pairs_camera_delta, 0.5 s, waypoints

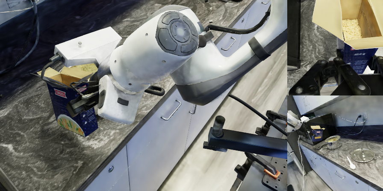R -143 26 664, -56 33 76, 64 -40 65, 44. Camera 699, 0 -67 -75

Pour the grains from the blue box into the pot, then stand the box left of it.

position x=+9 y=+63 z=+40 rotation rx=+16.8 ry=-13.5 rz=-4.6 grip=-40
